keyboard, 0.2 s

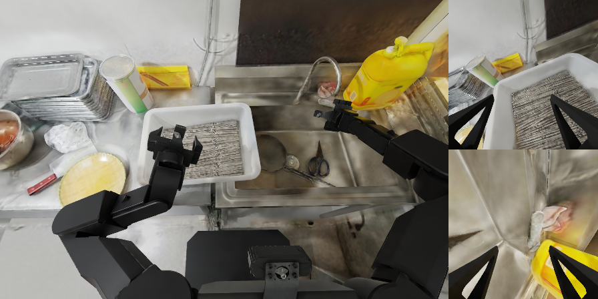R 493 718 528, 14 66 74, 14 -75 65, 87. L -137 513 293, -1 35 94, 94 32 -12, 99. Camera 750, 1 90 43, 100 -1 0

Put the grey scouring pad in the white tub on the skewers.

R> a1 r2 w1
